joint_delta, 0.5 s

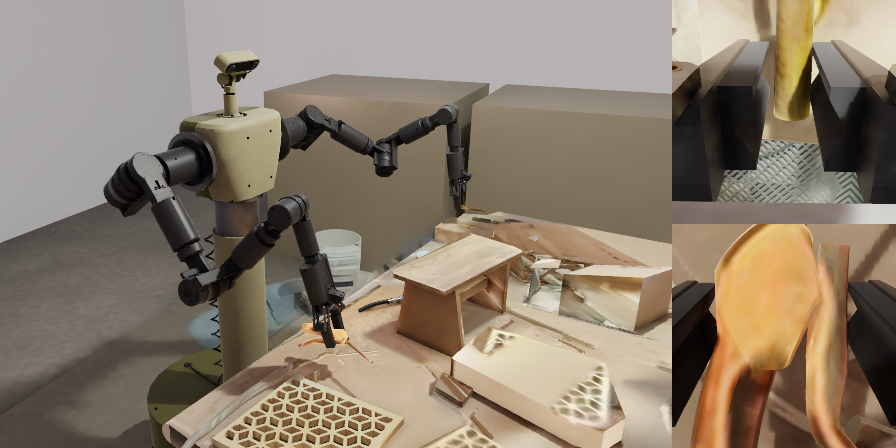R joints -52 85 85 -100 10 121 0, 574 -283 88, 28 4 -96, 15 -99 0, 50. L joints -134 -48 97 -77 -41 111 4, 531 703 139, 15 1 -99, 0 -100 -1, 16. Torso joints 93. Base. Camera 1259 -1458 876, -47 81 -34, 86 50 0

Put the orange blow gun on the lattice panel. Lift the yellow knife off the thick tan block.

R497356627537592493388457 L485431565424477536528484
